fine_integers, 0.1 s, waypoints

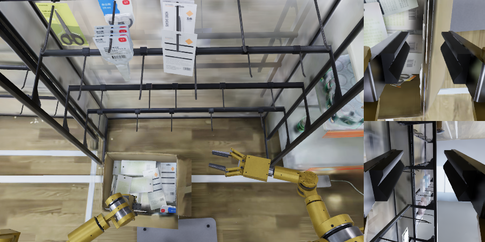R 370 -178 620, 30 93 -20, -95 32 2, 43. L 209 181 361, -1 -5 -100, -100 9 0, 34. Camera 68 -50 1909, 35 -1 -94, -5 -100 -1
37050,-17850,62013,-10802,15265,9068,4347,20922,18110,36088,20945,-22817,526,3450

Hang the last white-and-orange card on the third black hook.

36953,-17762,61795,-10830,15332,9138,4552,20922,18110,35088,21000,-22709,322,3357
